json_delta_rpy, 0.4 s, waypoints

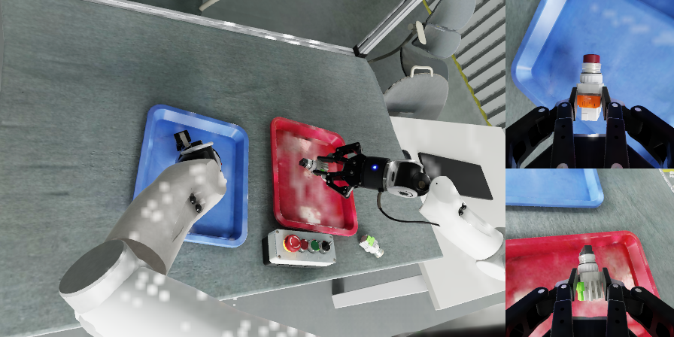R 456 -75 101, 47 45 -76, 87 -38 31, 35. L 457 257 72, 43 -19 -88, -86 -39 -34, 32. Camera 127 503 748, 39 -47 -79, -17 -88 44

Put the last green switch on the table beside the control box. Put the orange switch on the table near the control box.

{"right": {"position": {"x": -146.6, "y": -52.2, "z": 13.7}, "rotation": {"roll": -0.1, "pitch": 0.6, "yaw": 0.7}, "grip": 0.00}, "left": {"position": {"x": -128.6, "y": -41.0, "z": 5.8}, "rotation": {"roll": -0.1, "pitch": -0.4, "yaw": -4.9}, "grip": 0.00}}
